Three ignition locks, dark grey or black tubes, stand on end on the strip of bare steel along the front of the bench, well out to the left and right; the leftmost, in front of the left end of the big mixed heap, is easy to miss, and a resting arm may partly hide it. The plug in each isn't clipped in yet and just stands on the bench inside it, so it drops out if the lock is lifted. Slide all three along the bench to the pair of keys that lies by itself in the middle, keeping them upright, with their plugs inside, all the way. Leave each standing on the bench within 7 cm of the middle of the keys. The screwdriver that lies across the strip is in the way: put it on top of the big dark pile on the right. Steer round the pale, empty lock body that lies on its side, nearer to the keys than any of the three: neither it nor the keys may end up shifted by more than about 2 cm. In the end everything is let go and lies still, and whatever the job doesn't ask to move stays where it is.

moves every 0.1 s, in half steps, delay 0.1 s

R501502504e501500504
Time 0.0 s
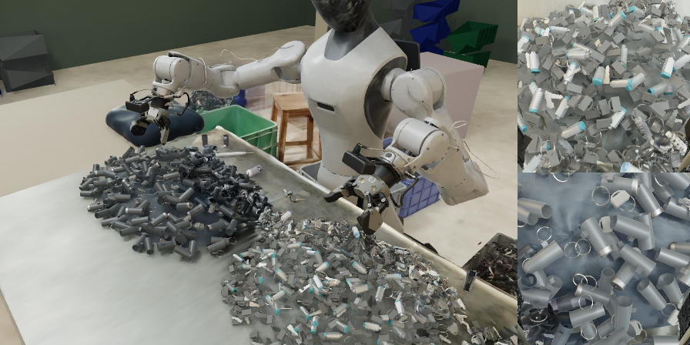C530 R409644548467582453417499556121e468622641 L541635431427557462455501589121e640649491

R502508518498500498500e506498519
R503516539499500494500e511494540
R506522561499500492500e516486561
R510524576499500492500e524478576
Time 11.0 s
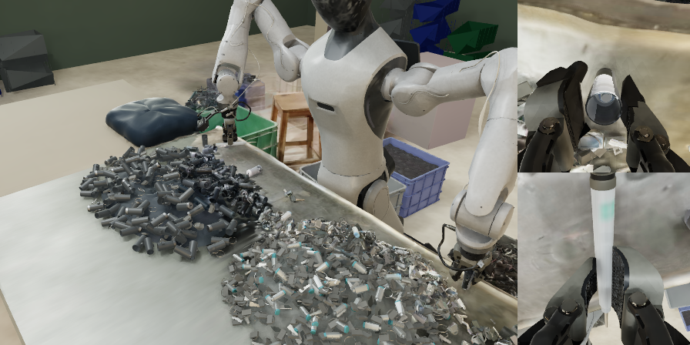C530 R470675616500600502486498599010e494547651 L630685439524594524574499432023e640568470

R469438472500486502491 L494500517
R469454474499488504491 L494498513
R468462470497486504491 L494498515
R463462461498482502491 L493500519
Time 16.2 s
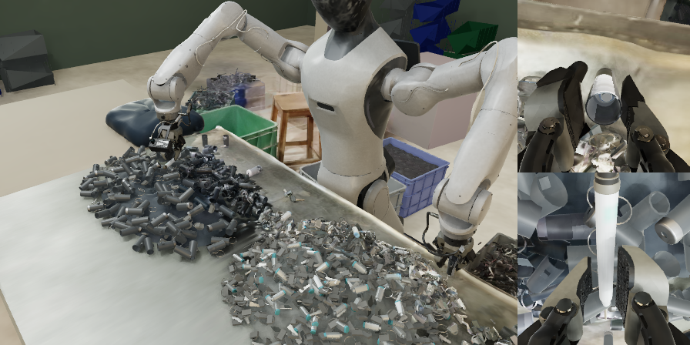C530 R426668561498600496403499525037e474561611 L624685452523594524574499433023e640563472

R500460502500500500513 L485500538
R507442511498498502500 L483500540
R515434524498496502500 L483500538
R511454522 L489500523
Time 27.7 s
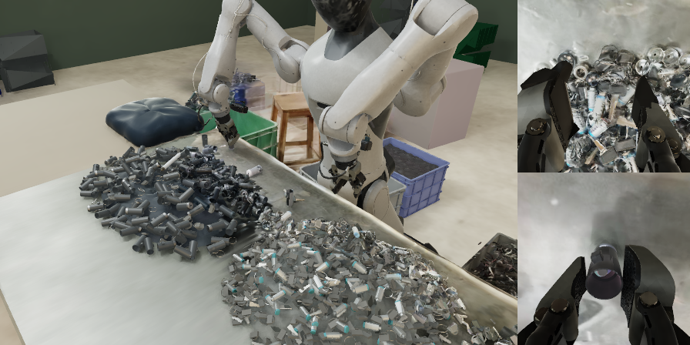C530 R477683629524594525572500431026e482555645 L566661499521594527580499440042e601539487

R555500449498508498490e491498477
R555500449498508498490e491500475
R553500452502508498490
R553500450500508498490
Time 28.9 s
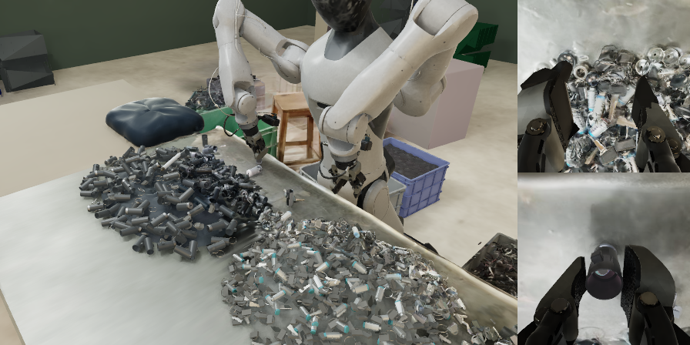C530 R504683599528594520559499419026e474561632 L566661499521594527580499440042e601539487

R553500450501502496490e493500427
R553500448e501492413
R543502449502500500490
R543502447
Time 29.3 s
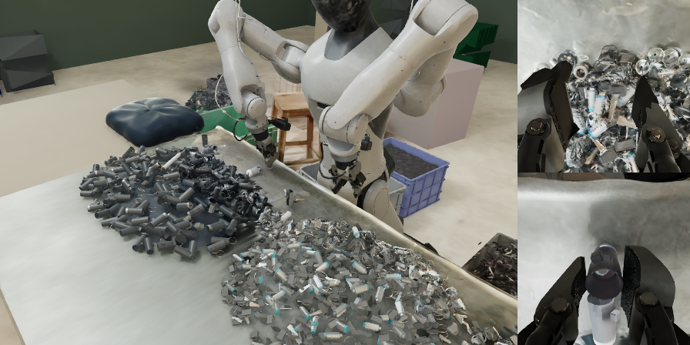C530 R515683587530594519556499417026e472562618 L566661499521594527580499440042e601539487

R534502442e512496421
R524502437500500500490e523488418
R505502432
R497502431
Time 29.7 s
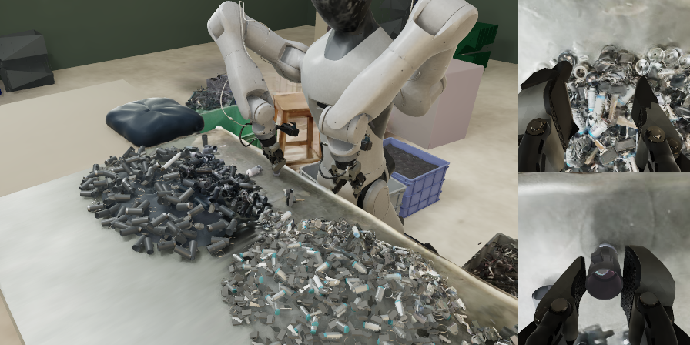C530 R519683575530594519555499417026e475563605 L566661499521594527580499440042e601539487

R493500431
R493500432e528496441
R495502431e532494438
R492502436
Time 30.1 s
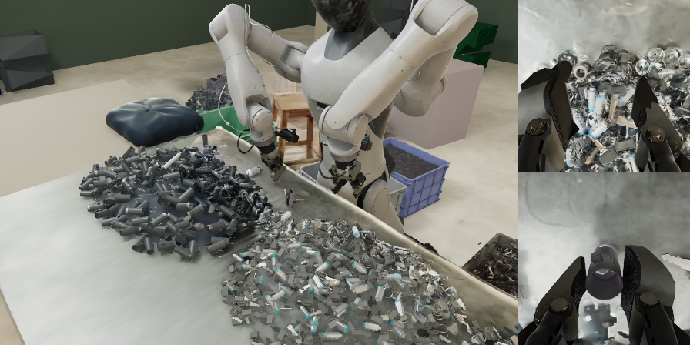C530 R517683561530594519555499417026e478563596 L566661499521594527580499440042e601539487

R498502457
R504502468
R506502469e523498467
R508500467e527496465
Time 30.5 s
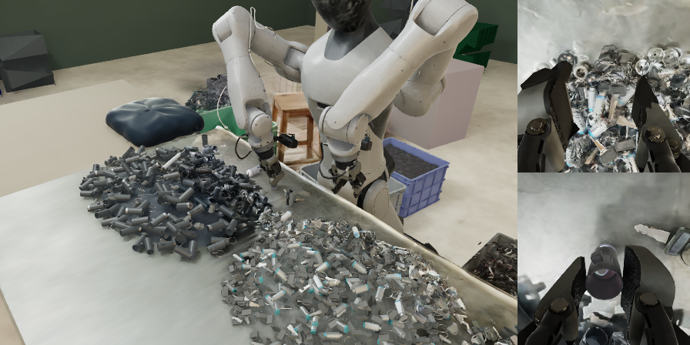C530 R517683553530594518555499417026e481563589 L566661499521594527580499440042e601539487

R503500474
R503500480
R506502485
R510502487
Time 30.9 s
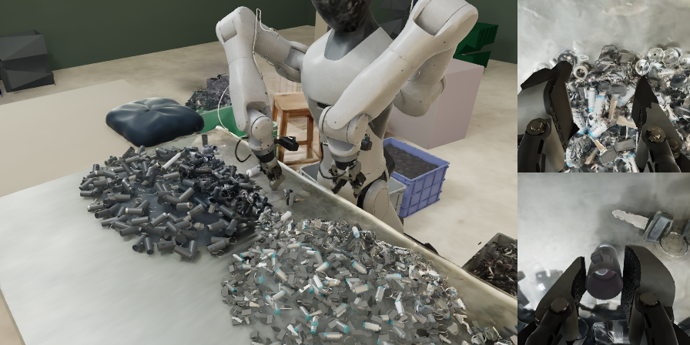C530 R516683549529594518556499417026e484563585 L566661499521594527580499440042e601539487

R510502487e517498480
R510502487e519496480
R504502486
R505500491
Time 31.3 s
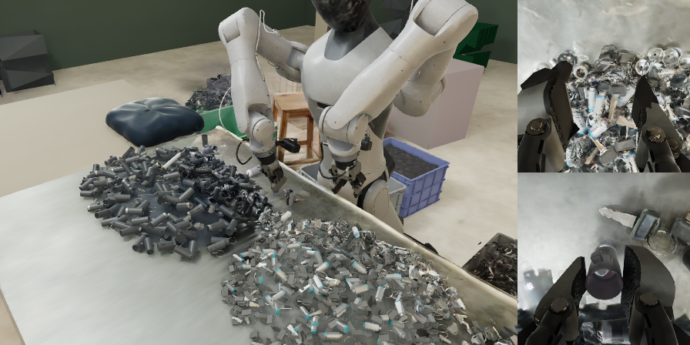C530 R517683546529594519556499417026e486563582 L566661499521594527580499440042e601539487

R504502497
R506502501
R506500501
R506500501
R506500501
R506500501
R506500501
R504500501
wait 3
R502502500500500500522
R502500500500500500522
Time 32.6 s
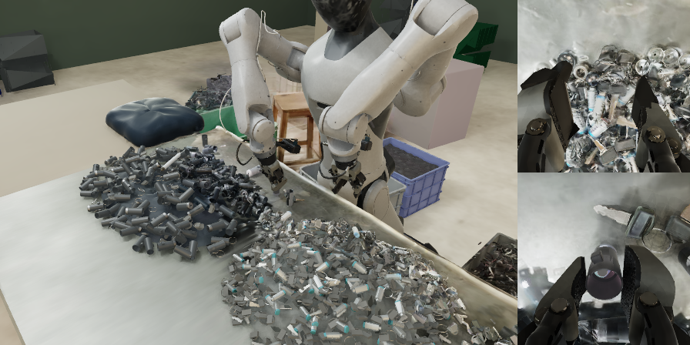C530 R518683546530594519556499417028e487563581 L566661499521594527580499440042e601539487

R502500500500500500518
hold
hold
hold
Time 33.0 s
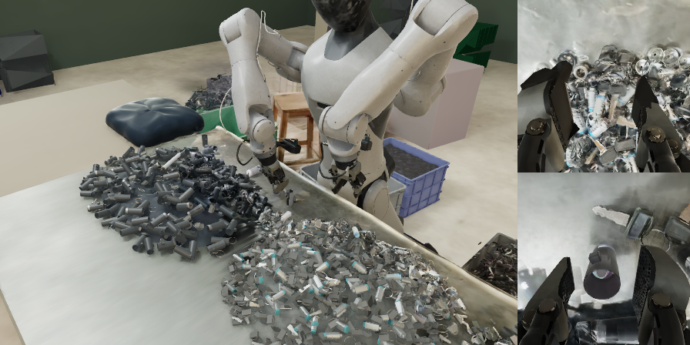C530 R518683545530594519556499417046e487563582 L566661499521594527580499440042e601539487

hold
R500482500
R500462500
R494428501
R489406507
R475430523498506502500e526436550
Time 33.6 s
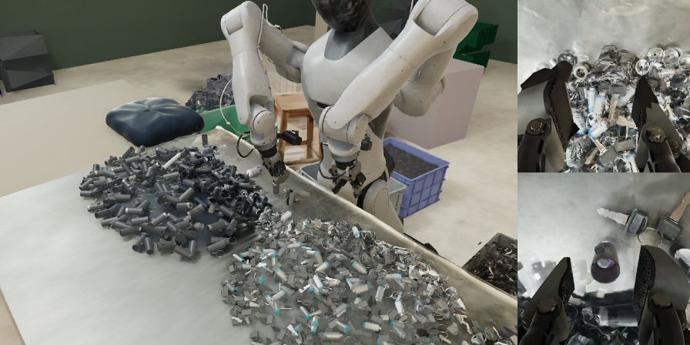C530 R518671547530593520556499417046e489556587 L566661499521594527580499440042e601539487

R464462542498514502500e516450550
R456486559500516502500
R458492557500516500500
R458494559500516500500
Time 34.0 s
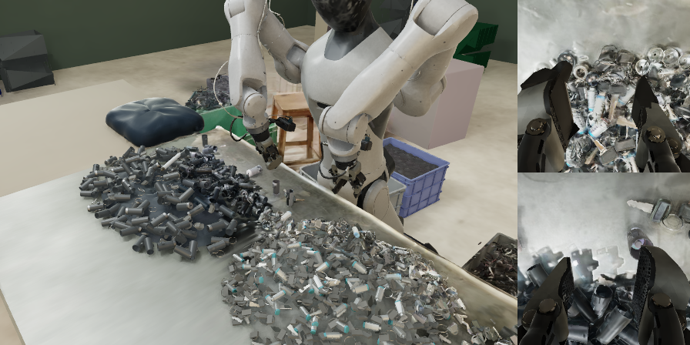C530 R511667556532593516548499412046e490549597 L566661499521594527580499440042e601539487

R458494557498516500500
R458494557498516500500
R458496557500516500500e499486552
R460496557500516500500e503486551
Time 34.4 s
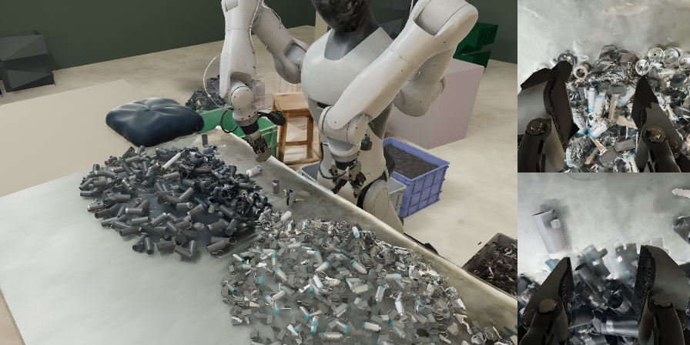C530 R503666568533593513538499408046e487546609 L566661499521594527580499440042e601539487

R460496559500516500500
R460496557500516500500
R460496555500516500500
R460496555498516500500
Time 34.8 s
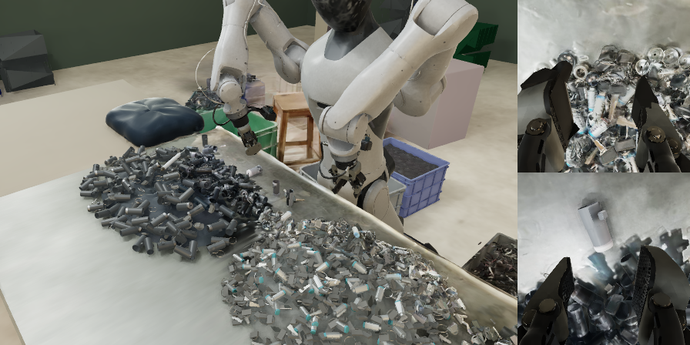C530 R495665579534593510529500404046e488545619 L566661499521594527580499440042e601539487

R458498557498516500500
R459498555500514500500
R459498555500514500500
R455500553498518500500
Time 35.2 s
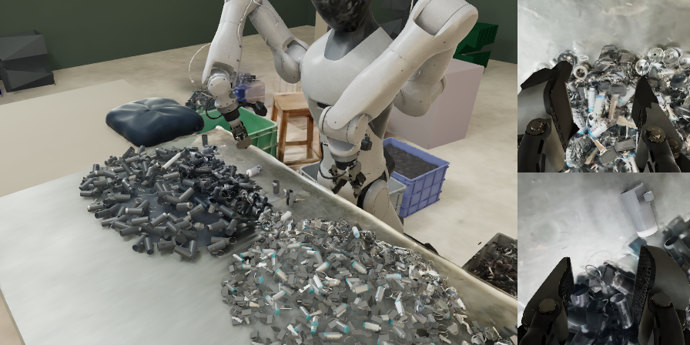C530 R487665590535593507520500402046e488544628 L566661499521594527580499440042e601539487

R453502552498522500500
R453502552500522500500e507500527
R453502552500522502500e505500521
R451504554500522502500
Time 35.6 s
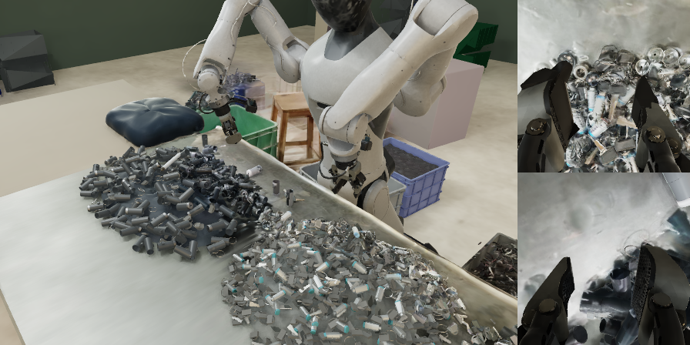C530 R478666601536593501505499400046e488545634 L566661499521594527580499440042e601539487

R453504552500522500500
R451506552500520500500
R451506552500520500500
R451506552500520500500
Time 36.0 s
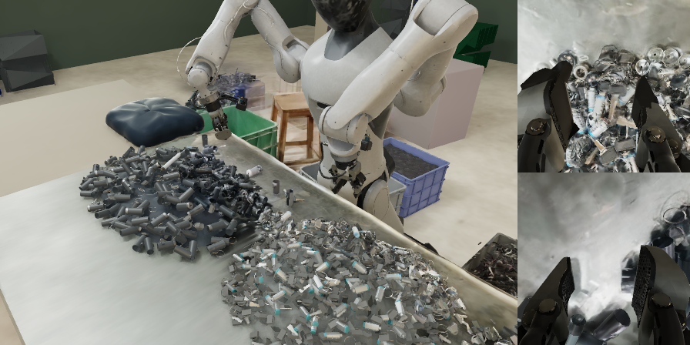C530 R470667610536593497493499400046e488546638 L566661499521594527580499440042e601539487

R451506552500520502500
R451508552500520502500
R451506554500520500500
R451508554500520500500
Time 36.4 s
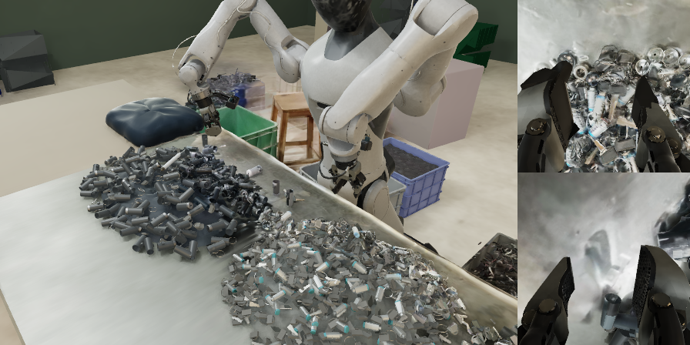C530 R461668619534594492479499402046e486549642 L566661499521594527580499440042e601539487

R453510554500520500500
R455508555500520500500e483520504
R457508549500518500500e484520502
R471506537502512500500
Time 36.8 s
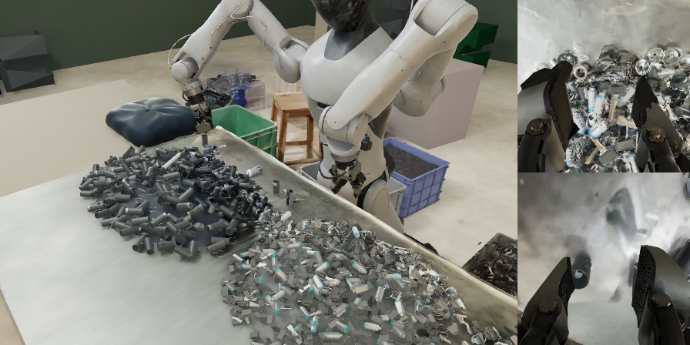C530 R450669630532594486465499406046e483553644 L566661499521594527580499440042e601539487

R478506527500510500500
R479504525500510498500
R478504527500510500500
R483504522500508500500
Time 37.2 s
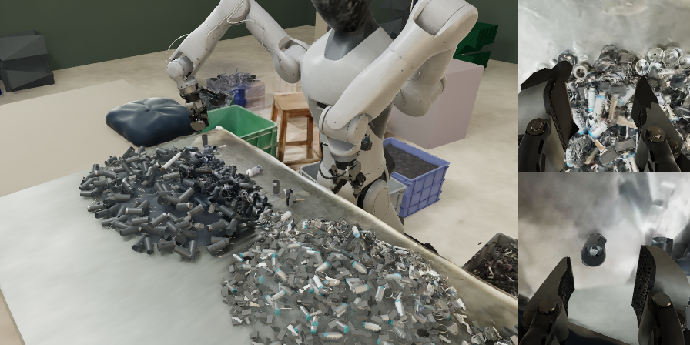C530 R445670635531594484459499409046e481556645 L566661499521594527580499440042e601539487

R487504519500506500500
R492504511
R495504509500504498500
R492502511500504498500
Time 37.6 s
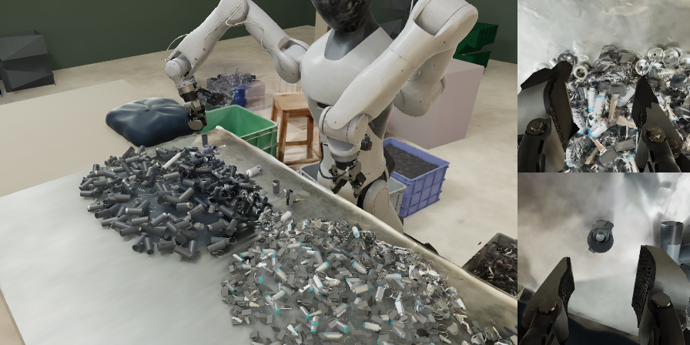C530 R444670637531594483456499410046e481557646 L566661499521594527580499440042e601539487

R490502515500506500500
R490502513
R494502511
R497502506
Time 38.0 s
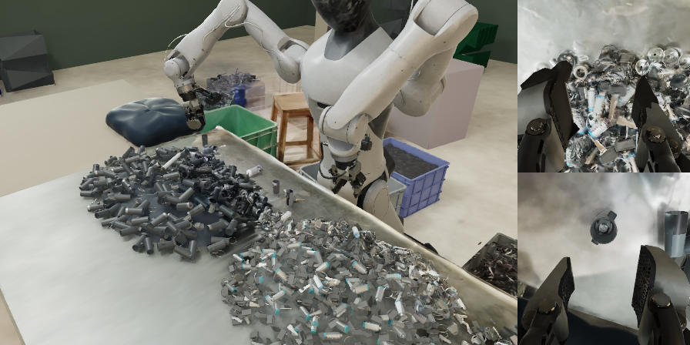C530 R442670639530594482454498411046e480558647 L566661499521594527580499440042e601539487

R501502504
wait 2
R512520498500516500500
R521536493500528500500
R523530493500522498500
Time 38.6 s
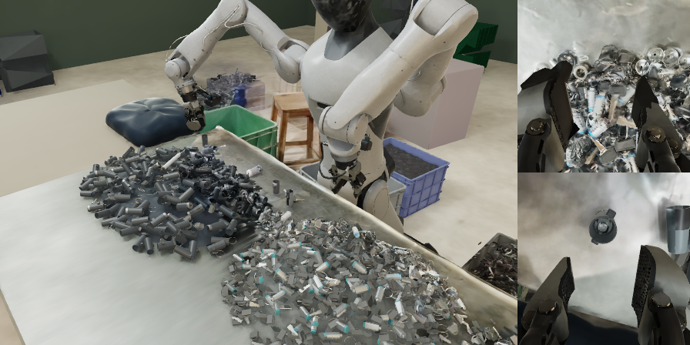C530 R442673639528594481447498415046e480559648 L566661499521594527580499440042e601539487

R515524492498510498500
R509526493498506500500
R511526493
R511522495
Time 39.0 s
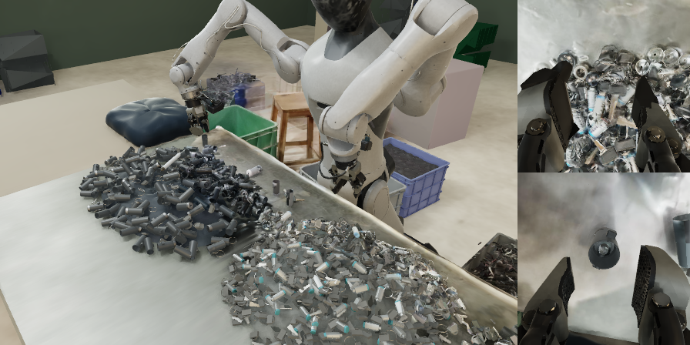C530 R445679637527594478441498420046e480561650 L566661499521594527580499440042e601539487

R509518495
R506516497
R506516497
R504516497
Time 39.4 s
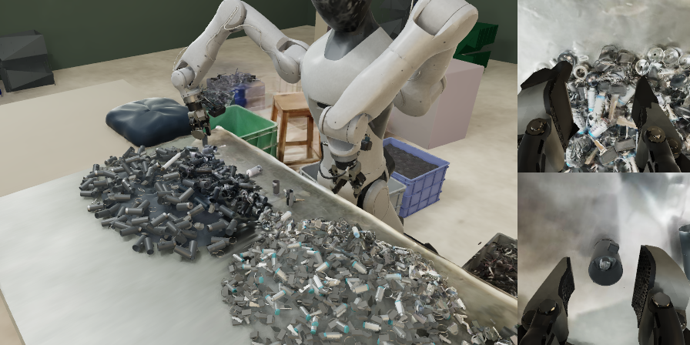C530 R446682637527594478440498420046e479562651 L566661499521594527580499440042e601539487

R506514497
R504508497
R502504498
hold
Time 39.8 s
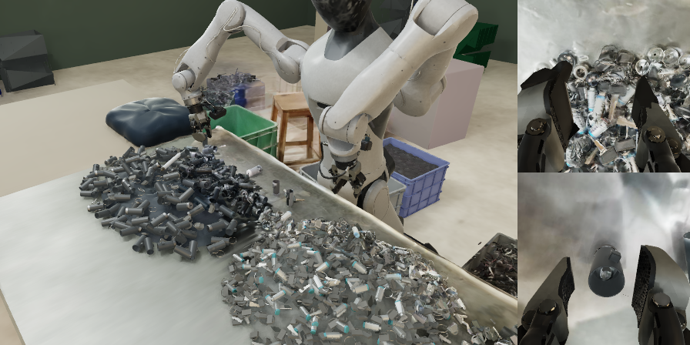C530 R447683636527594478440498420046e478563651 L566661499521594527580499440042e601539487

hold
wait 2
R500500500500502498460
R500500500500502500460
R500500500500500500467
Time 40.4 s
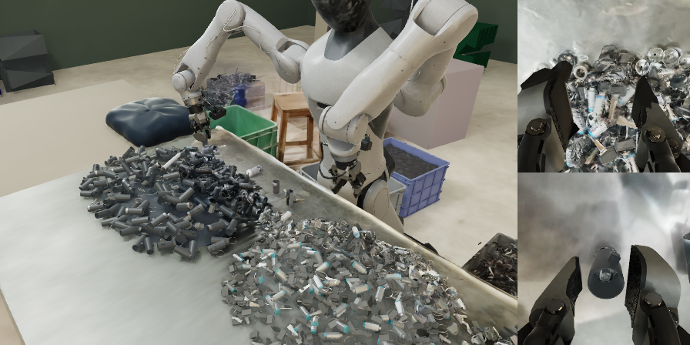C530 R447684636528593477440498420027e478564651 L566661499521594527580499440042e601539487

R500500500500500500475
R500500500500500500475
R500500500500500500475
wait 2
R515498494500490500490
R530496486500478500490
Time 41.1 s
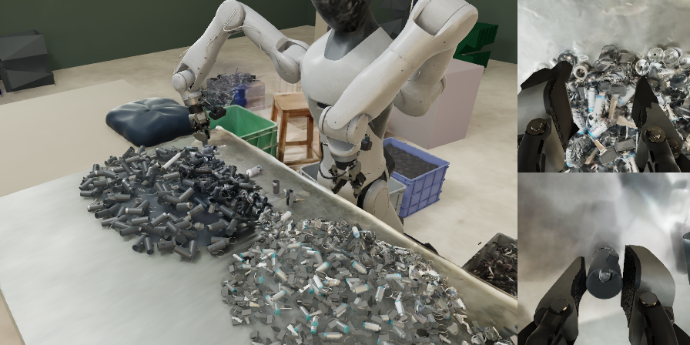C530 R447684636528594478442498419027e479563651 L566661499521594527580499440042e601539487

R548496476500468500490
R554498471500462500490
R559498467500458500490
R557496467500458500490
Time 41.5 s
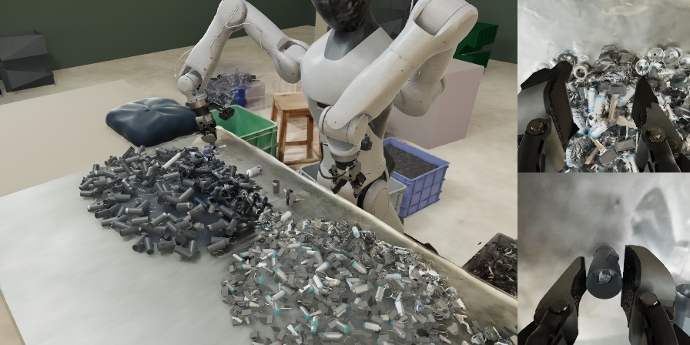C530 R458684631532594486464499407027e480559647 L566661499521594527580499440042e601539487

R559496467500460498490
R557498467500460500490
R558498469500460500490
R560498470500460498490
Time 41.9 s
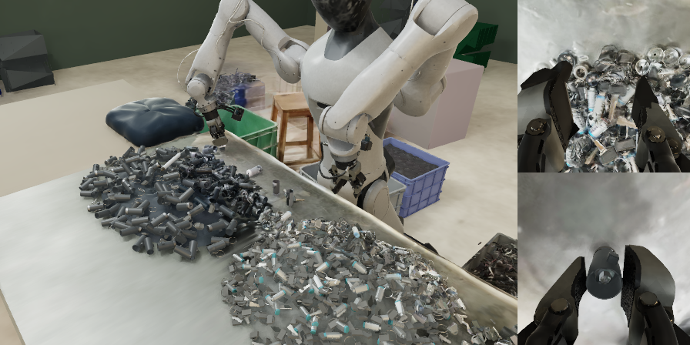C530 R468683626534594495489499401027e481555643 L566661499521594527580499440042e601539487

R556498471500458498490e503480458
R554498471500458500490e502482456
R549498476502458500490
R548498474500458498490
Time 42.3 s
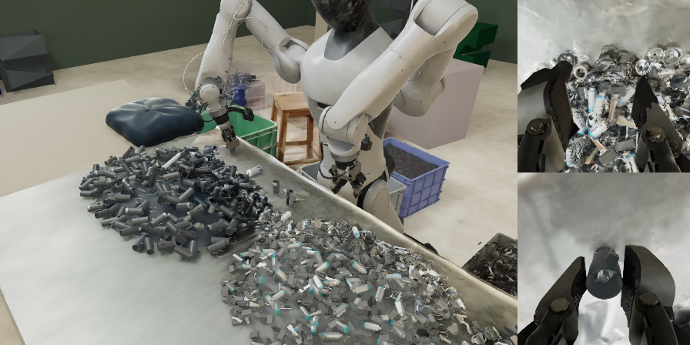C530 R480683620534594507521499402026e481552636 L566661499521594527580499440042e601539487

R551500468500466500490
R555500463500476500490
R560498459500478498490
R558498457500478498490
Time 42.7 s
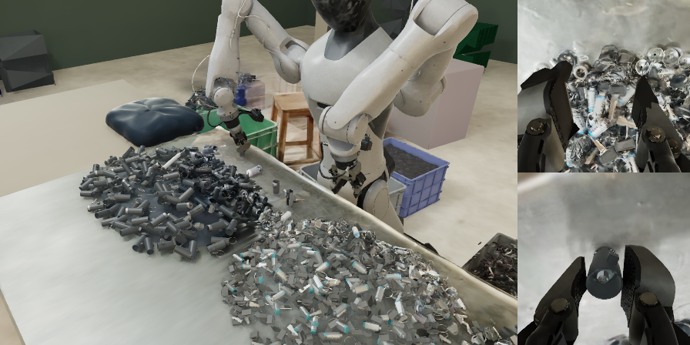C530 R490683613532594513540499408026e481551630 L566661499521594527580499440042e601539487

R557500453500478500490
R557500453500478500490e497500445
R557500451500480498490e497502443
R552500454502482498490
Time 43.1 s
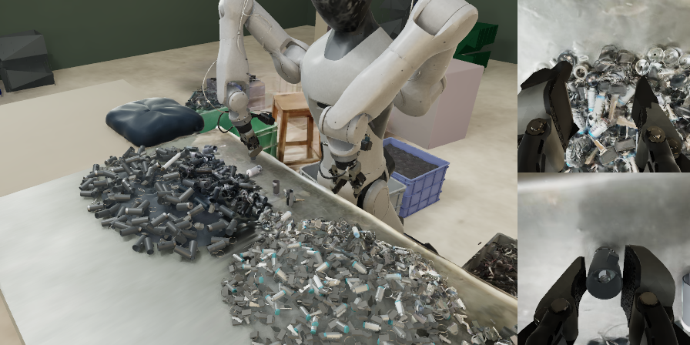C530 R499683605531594516551498414026e481551623 L566661499521594527580499440042e601539487

R551500450502490500490
R551500448
R551500448
R551500450
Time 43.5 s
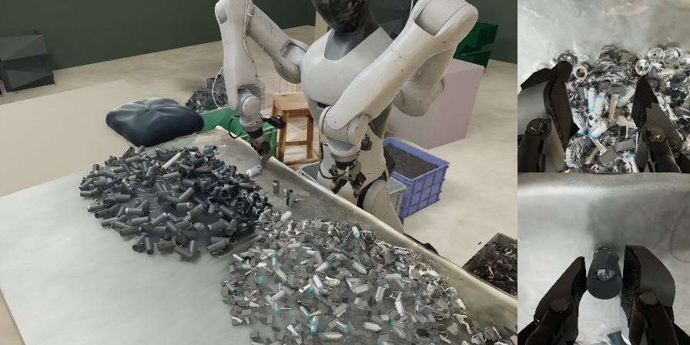C530 R511683593530594518555499416026e480553613 L566661499521594527580499440042e601539487

R547500448
R545502445
R542502441
R540502441e516508438
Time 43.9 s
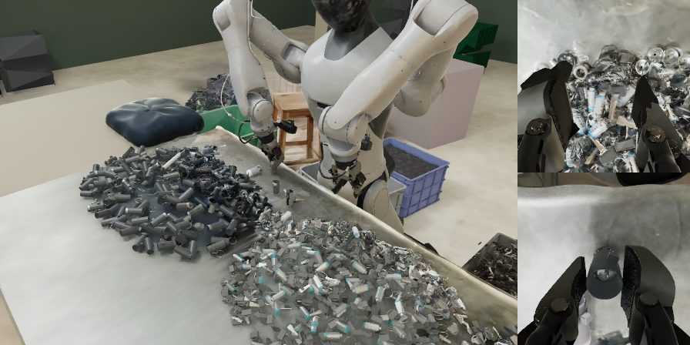C530 R520683582530594519555499416026e480556603 L566661499521594527580499440042e601539487

R534502438e522506438
R531502435
R529502435
R531502433
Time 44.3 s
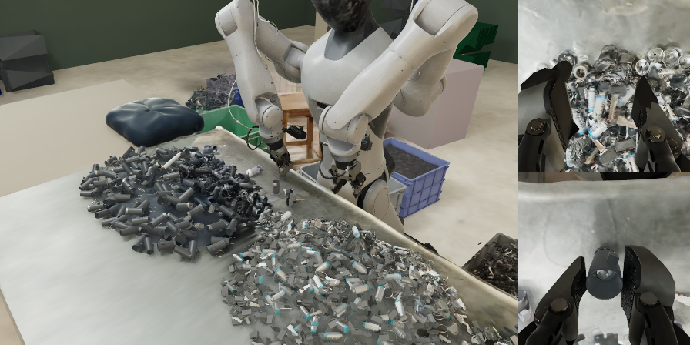C530 R527683569530594519555499417026e484558592 L566661499521594527580499440042e601539487

R531502433
R528500439
R517500462
R514502470
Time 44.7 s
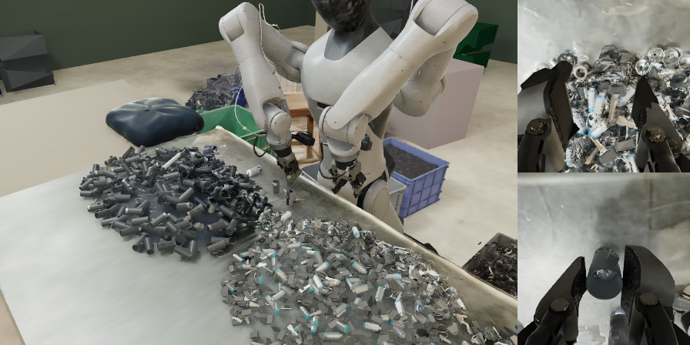C530 R532683557530594518556499417026e487560584 L566661499521594527580499440042e601539487

R514502470
R516500470
R513500476e523498479
R511500481e523496481
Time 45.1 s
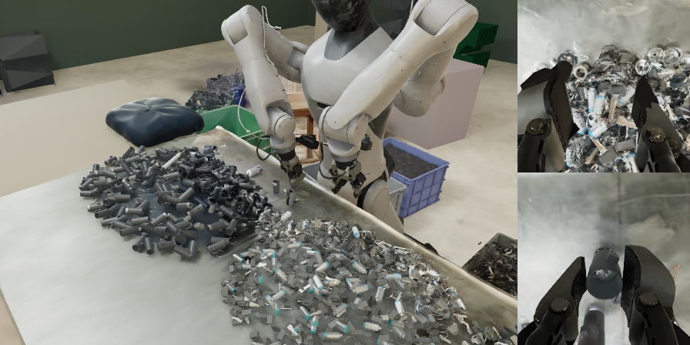C530 R534683553530594519556499417026e489562581 L566661499521594527580499440042e601539487

R504502484
R504502486
R506502487
R508502487
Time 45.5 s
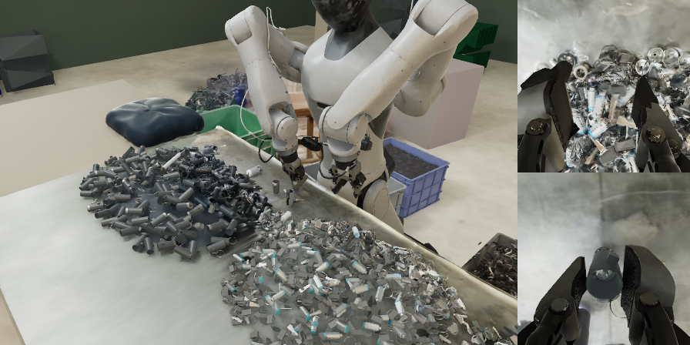C530 R536683549530594519556499417026e492562578 L566661499521594527580499440042e601539487

R506502489
R505500495
Re511496495
hold
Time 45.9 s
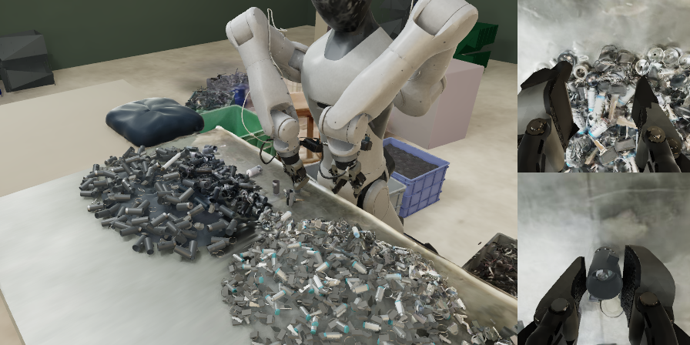C530 R536683548530594519556499417026e493562576 L566661499521594527580499440042e601539487

hold
hold
hold
R498500498500500500521
R498500498500500500521
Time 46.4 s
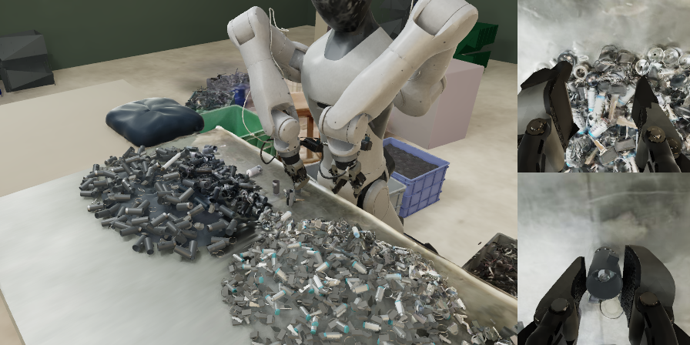C530 R537683548530594519556499417028e494562576 L566661499521594527580499440042e601539487

R500502500500500500518
hold
hold
hold
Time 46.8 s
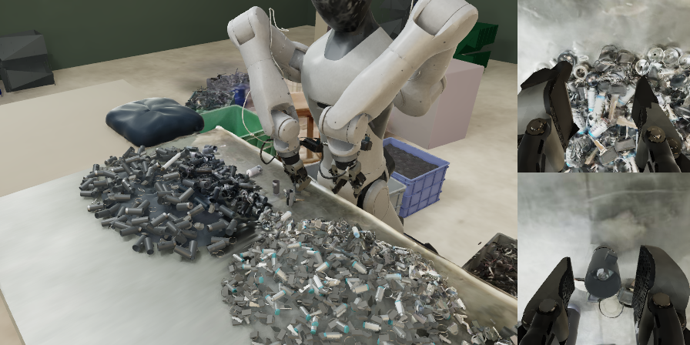C530 R536683547530594519556499417046e494561577 L566661499521594527580499440042e601539487

hold
R500482500
R500464500
R497432496
R493410493
R471404476e530434546
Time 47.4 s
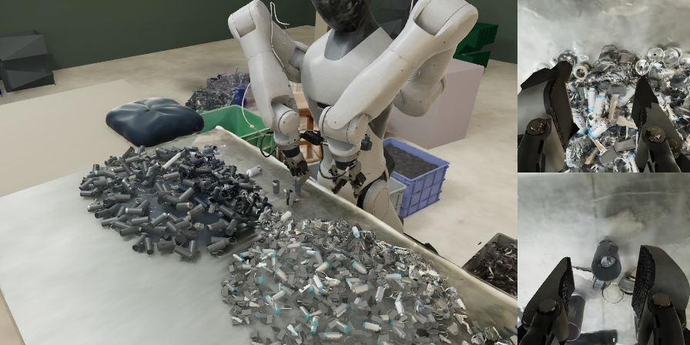C530 R536672548530593520556500417046e495555581 L566661499521594527580499440042e601539487

R452408466e535442539
R459446471
R484482486
hold
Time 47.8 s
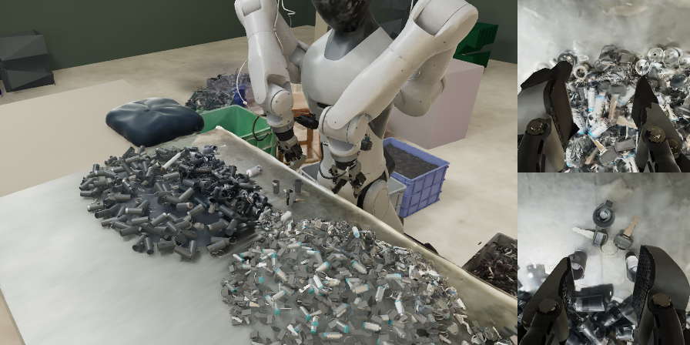C530 R531661543530594519556499417046e499548586 L566661499521594527580499440042e601539487

hold
hold
hold
hold
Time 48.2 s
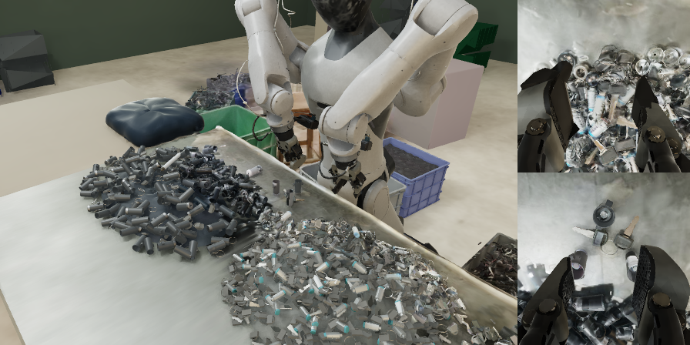C530 R531661543530594519556499417046e499548586 L566661499521594527580499440042e601539487

hold
hold
hold
hold
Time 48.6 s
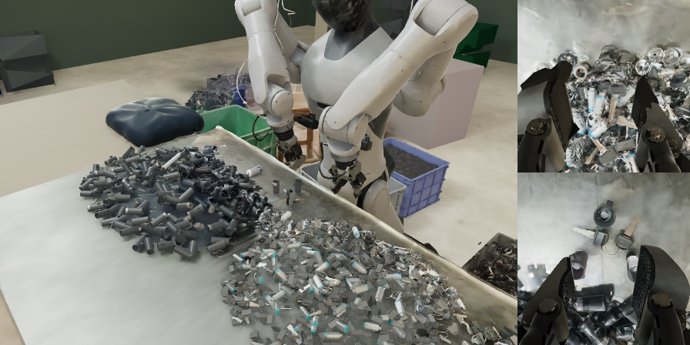C530 R531661543530593519556499417046e499548586 L566661499521594527580499440042e601539487

hold
hold
hold
